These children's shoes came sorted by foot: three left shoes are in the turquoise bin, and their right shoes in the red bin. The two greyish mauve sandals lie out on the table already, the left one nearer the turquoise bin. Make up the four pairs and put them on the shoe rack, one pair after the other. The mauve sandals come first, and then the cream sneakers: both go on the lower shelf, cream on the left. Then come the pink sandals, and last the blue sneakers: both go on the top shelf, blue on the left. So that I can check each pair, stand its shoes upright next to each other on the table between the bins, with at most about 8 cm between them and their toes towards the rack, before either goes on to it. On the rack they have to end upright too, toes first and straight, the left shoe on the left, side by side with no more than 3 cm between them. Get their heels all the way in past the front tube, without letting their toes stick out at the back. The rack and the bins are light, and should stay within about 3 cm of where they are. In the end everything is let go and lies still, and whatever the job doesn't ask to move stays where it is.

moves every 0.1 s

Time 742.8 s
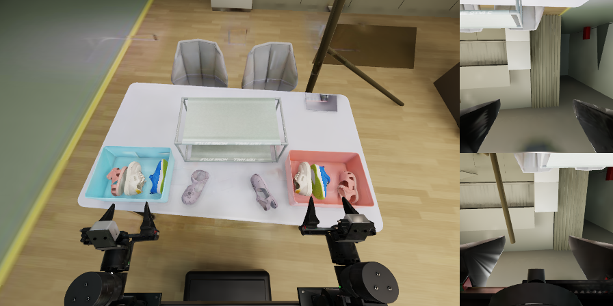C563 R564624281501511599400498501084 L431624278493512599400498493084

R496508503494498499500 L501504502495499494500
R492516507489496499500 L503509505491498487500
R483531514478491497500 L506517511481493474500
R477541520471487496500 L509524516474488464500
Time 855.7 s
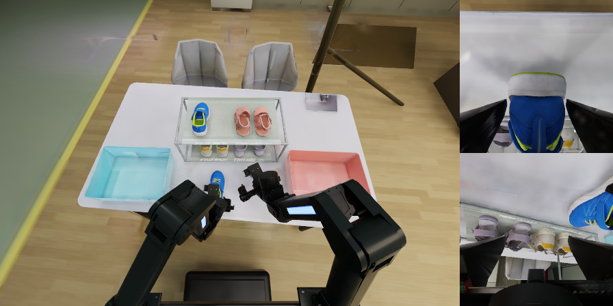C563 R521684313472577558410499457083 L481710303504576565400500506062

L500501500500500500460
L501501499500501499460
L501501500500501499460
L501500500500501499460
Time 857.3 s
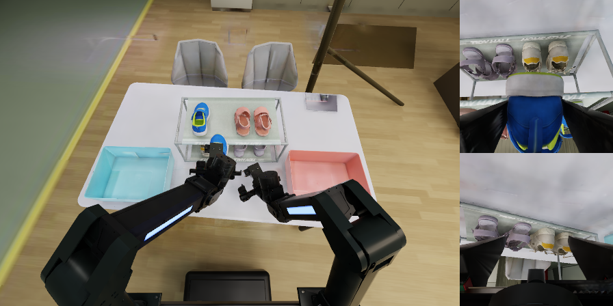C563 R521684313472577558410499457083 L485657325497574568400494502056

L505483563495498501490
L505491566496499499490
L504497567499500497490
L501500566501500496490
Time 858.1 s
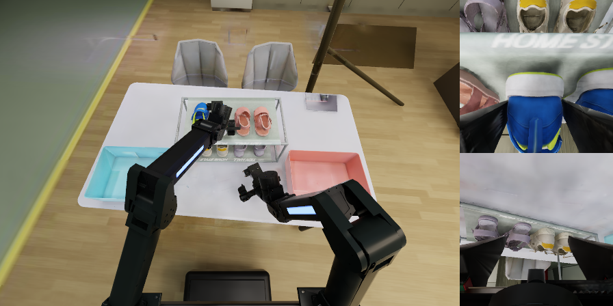C563 R521684313472577558410499457083 L486660366500576564400500499056

L501505508
L503500507
L502498506
L501497504
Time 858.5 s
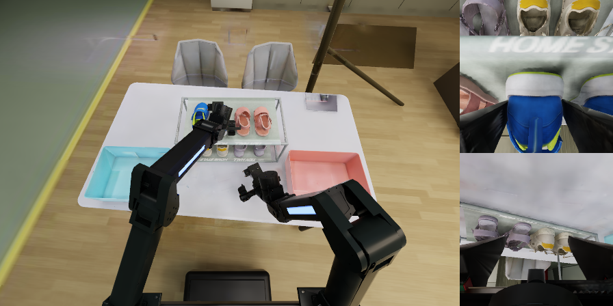C563 R521684313472577558410499457083 L486662367500577564400500499056

L500497503
L501497503
L501497503
L501497503
L500497503
L500497503
L500497502
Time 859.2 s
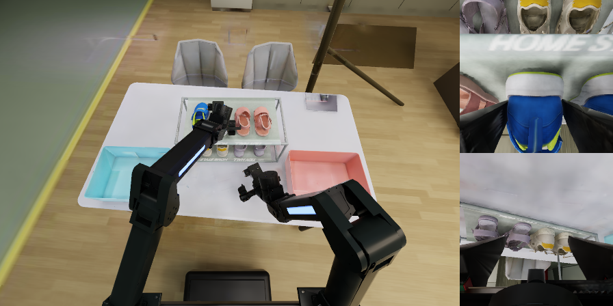C563 R521684313472577558410499457083 L486662367500576565400500500056

L500498502
hold
hold
hold
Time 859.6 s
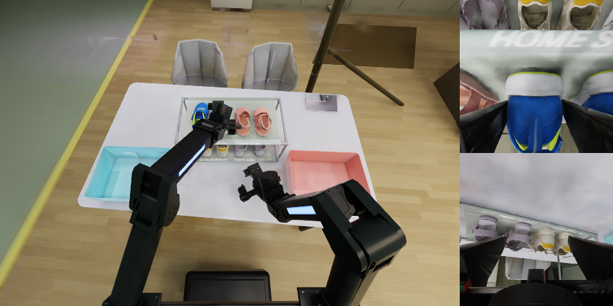C563 R521684313472577558410499457083 L487662368500576565400501500056

hold
L500500500500500500524
L500500500500500500524
L501500497500500500520
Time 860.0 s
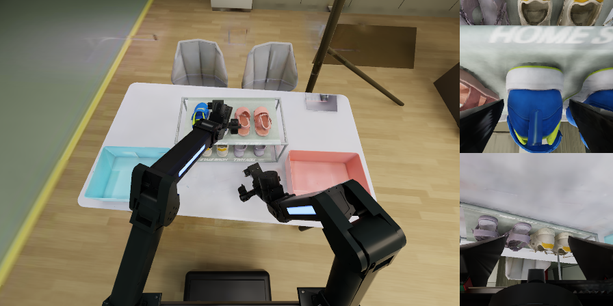C563 R521684313472577558410499457083 L487661368500575566400501499075

L501502493
L501501484
L501497477
L501492469
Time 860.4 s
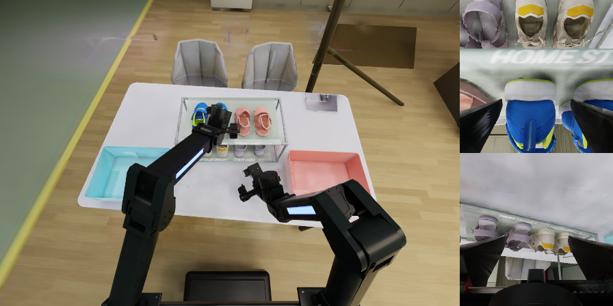C563 R521684313472577558410499457083 L485662364499576565400499499079

L502490462
L493488460
L483487462502500499500
L461490467505500498500
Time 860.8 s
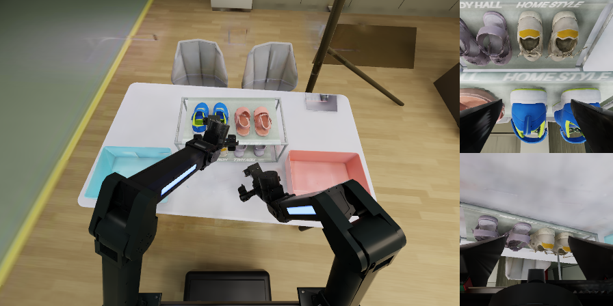C563 R521684313472577558410499457083 L484659348500576565400500500079

L444494471508500498500
L436496475510501498500
L440495476512502499500
L446493475513502499500
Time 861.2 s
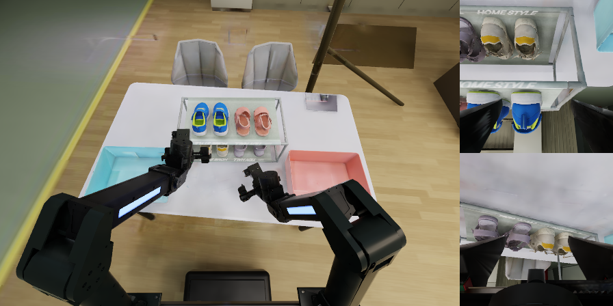C563 R521684313472577558410499457083 L457658336499567574400500498079

L446493475513501500500
L462493482511502500500
L477494489508502500500
L495495495504503499500
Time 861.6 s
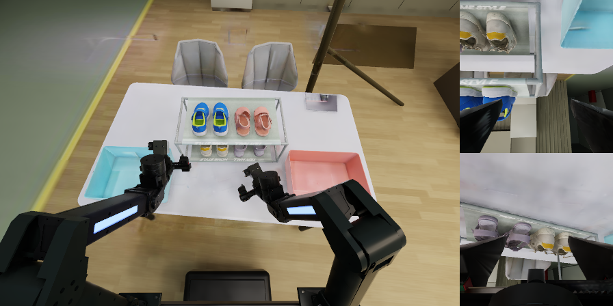C563 R521684313472577558410499457083 L442657330497558581400499496079

L501497497502503498500
L504498497
L503499497
L503500497
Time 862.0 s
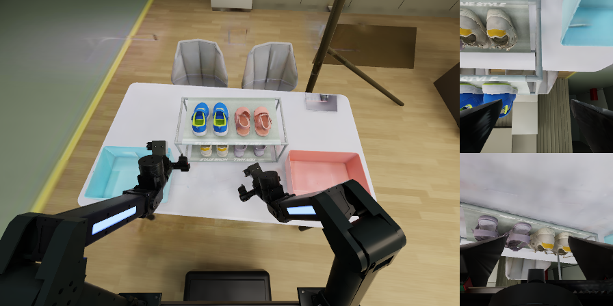C563 R521684313472577558410499457083 L442656330498557582400500498079

L503500497
L502500497
L501500498
L501500499
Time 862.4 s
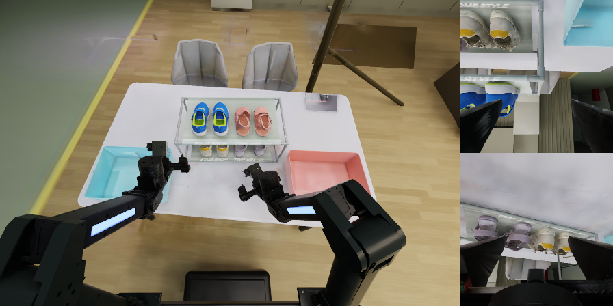C563 R521684313472577558410499457083 L442656329500557582400501499079

hold
hold
hold
hold
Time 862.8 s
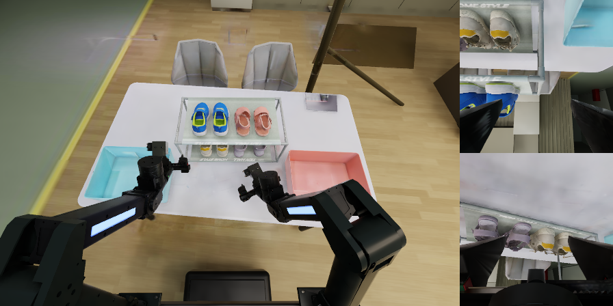C563 R521684313472577558410499457083 L442656329500557582400501499079

hold
hold
hold
hold
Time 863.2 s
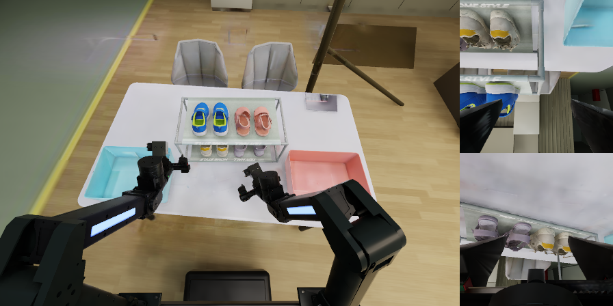C563 R521684313472577558410499457083 L442656329500557582400501499079

hold
hold
hold
hold
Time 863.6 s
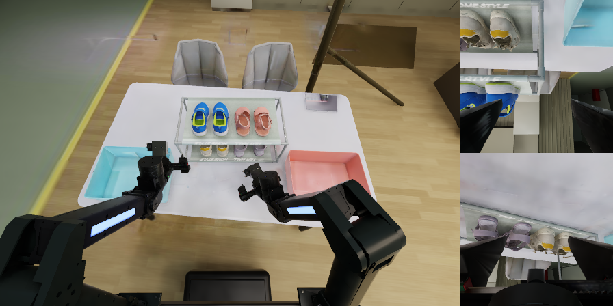C563 R521684313472577558410499457083 L442656329500557582400501499079

done
